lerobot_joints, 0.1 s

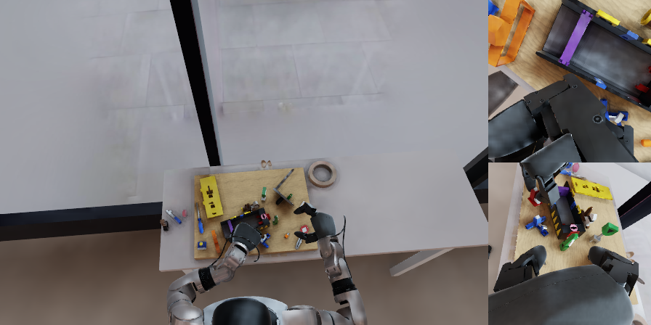R joints -1 -50 5 -9 5 5 -1, 307 -180 149, 30 75 -58, 90 -2 43, 55, tips -14 43 129, -15 107 126, -47 34 57. L joints -33 20 -61 -13 82 30 -44, 267 -11 70, 0 3 -100, 70 -72 -2, 10, tips 22 70 118, 26 87 123, 51 33 44. Camera -41 -21 1173, 49 0 -87, -3 -100 -2
{"right_j1.pos": -0.5, "right_j2.pos": -50.2, "right_j3.pos": 4.9, "right_j4.pos": -9.3, "right_j5.pos": 4.8, "right_j6.pos": 5.1, "right_j7.pos": -0.9, "right_grip.pos": 57, "right_thumb_x.pos": -13.8, "right_thumb_y.pos": 43.1, "right_thumb_z.pos": 128.7, "right_index_x.pos": -15.4, "right_index_y.pos": 106.5, "right_index_z.pos": 126.1, "right_middle_x.pos": -47.3, "right_middle_y.pos": 34.5, "right_middle_z.pos": 56.9, "left_j1.pos": -32.9, "left_j2.pos": 20.3, "left_j3.pos": -61.5, "left_j4.pos": -13.0, "left_j5.pos": 81.7, "left_j6.pos": 30.5, "left_j7.pos": -44.0, "left_grip.pos": 11, "left_thumb_x.pos": 21.9, "left_thumb_y.pos": 69.6, "left_thumb_z.pos": 117.5, "left_index_x.pos": 26.4, "left_index_y.pos": 86.7, "left_index_z.pos": 123.0, "left_middle_x.pos": 51.0, "left_middle_y.pos": 33.2, "left_middle_z.pos": 44.4}

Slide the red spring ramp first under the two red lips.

{"right_j1.pos": -0.5, "right_j2.pos": -50.2, "right_j3.pos": 4.9, "right_j4.pos": -9.3, "right_j5.pos": 4.8, "right_j6.pos": 5.1, "right_j7.pos": -0.9, "right_grip.pos": 63, "right_thumb_x.pos": -13.8, "right_thumb_y.pos": 43.1, "right_thumb_z.pos": 128.7, "right_index_x.pos": -15.2, "right_index_y.pos": 106.0, "right_index_z.pos": 126.1, "right_middle_x.pos": -47.3, "right_middle_y.pos": 34.5, "right_middle_z.pos": 56.8, "left_j1.pos": -37.0, "left_j2.pos": 21.4, "left_j3.pos": -59.0, "left_j4.pos": -12.7, "left_j5.pos": 76.6, "left_j6.pos": 26.1, "left_j7.pos": -43.9, "left_grip.pos": 0, "left_thumb_x.pos": 22.0, "left_thumb_y.pos": 69.3, "left_thumb_z.pos": 117.6, "left_index_x.pos": 26.5, "left_index_y.pos": 87.1, "left_index_z.pos": 123.1, "left_middle_x.pos": 51.0, "left_middle_y.pos": 33.2, "left_middle_z.pos": 44.4}
